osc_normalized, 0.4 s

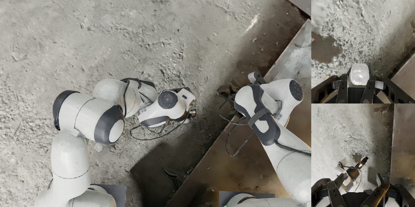R 397 -183 318, 3 49 -87, -62 -67 -40, 87. L 382 -52 85, 1 -25 -97, 15 -96 24, 45. Camera 62 54 1760, 22 1 -98, 5 -100 0

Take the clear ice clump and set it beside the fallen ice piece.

[0.059, 0.244, -0.238, 0.287, 0.262, -0.223, -1.00, 0.107, 0.115, 0.207, -0.329, -0.027, -0.125, 0.91]
